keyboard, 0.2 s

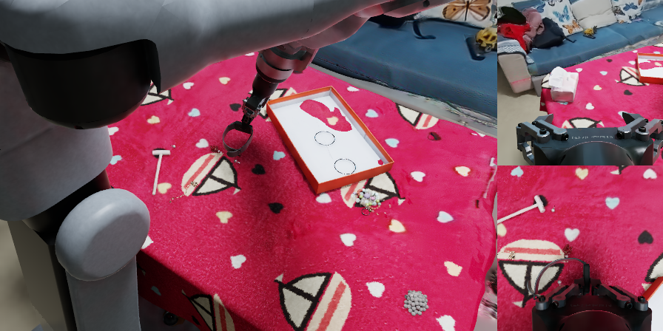R -12 704 783, -31 94 14, 44 1 90, 9. L -354 539 924, 67 58 47, 55 4 -83, 102. Camera 780, 0 73 68, 100 0 0

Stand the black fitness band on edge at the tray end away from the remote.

R> d23 r7 w14 e7 x9
